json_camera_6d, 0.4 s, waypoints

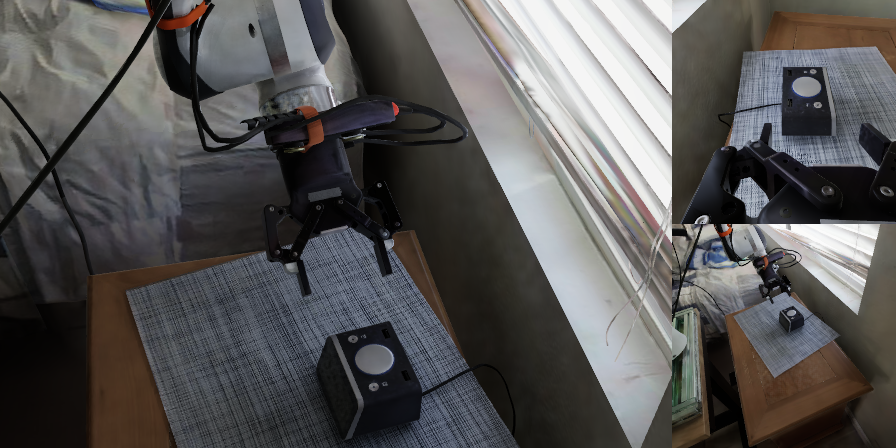R 13 67 942, 26 95 -18, -95 21 -23, 87. Camera 788, 0 -73 -69
{"arm": {"position": [0.013, 0.067, 0.942], "rotation": [0.182, -0.228, -0.957, -0.950, 0.212, -0.231], "gripper": 0.087}}

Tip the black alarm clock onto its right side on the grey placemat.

{"arm": {"position": [0.021, 0.092, 0.938], "rotation": [0.181, -0.223, -0.958, -0.952, 0.204, -0.227], "gripper": 0.087}}
